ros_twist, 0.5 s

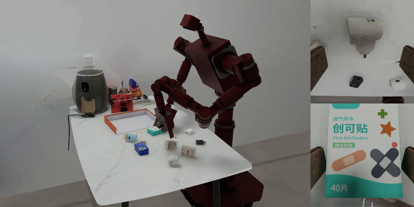R 359 17 35, 48 13 -87, 26 -97 0, 74. L 389 244 99, -27 -1 -96, 6 -100 0, 74. Camera 986 1678 841, -32 -88 -34, -94 34 0

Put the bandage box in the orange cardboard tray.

right_twist: {linear: {x: 0.001, y: -0.001, z: -0.018}, angular: {x: 0.00, y: -0.01, z: 0.00}}
right_gripper: {position: 0.056}
left_twist: {linear: {x: 0.000, y: 0.000, z: 0.000}, angular: {x: 0.00, y: 0.00, z: 0.00}}
left_gripper: {position: 0.074}
